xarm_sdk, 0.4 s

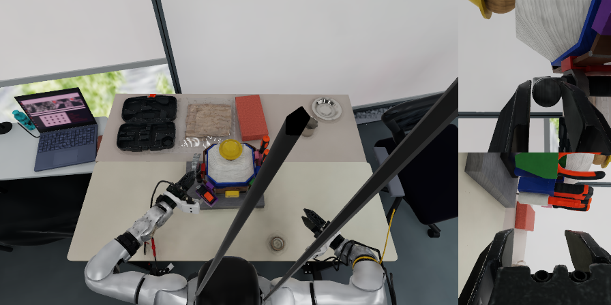R 234 -248 150, 76 62 -21, 16 14 98, 45. L 352 114 205, 81 -57 -9, -11 0 -99, 20. Camera -2 0 981, 49 -1 -87, -1 -100 0
right.set_servo_cartesian([234.5, -247.9, 149.9, 102.1, 0.2, 129.3])
right.set_gripper_position(473)
left.set_servo_cartesian([351.9, 113.6, 204.7, -95.2, -4.0, -124.8])
left.set_gripper_position(212)

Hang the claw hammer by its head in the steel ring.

right.set_servo_cartesian([234.5, -248.0, 150.1, 102.1, 0.2, 129.3])
right.set_gripper_position(470)
left.set_servo_cartesian([352.3, 113.6, 190.4, -95.0, -3.7, -124.8])
left.set_gripper_position(0)
